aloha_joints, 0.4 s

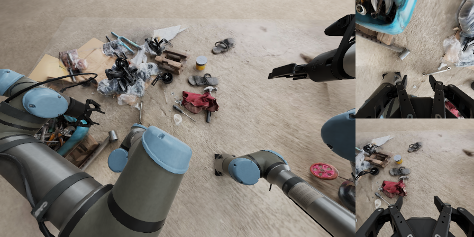R joints -72 -53 -110 -79 83 16, 370 -369 432, 49 0 -87, 0 -100 0, 87. L joints -22 -57 -125 -95 89 -14, 213 470 235, -1 -11 -99, 99 -13 0, 64. Camera 74 -1 760, 30 5 -95, 7 -100 -3
[-0.378, -0.997, -2.190, -1.661, 1.553, -0.244, 0.73, -1.255, -0.933, -1.928, -1.382, 1.441, 0.277, 1.00]

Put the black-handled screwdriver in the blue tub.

[-0.825, -1.042, -2.243, -1.605, 1.488, -0.506, 0.73, -1.255, -0.933, -1.928, -1.382, 1.441, 0.277, 1.00]
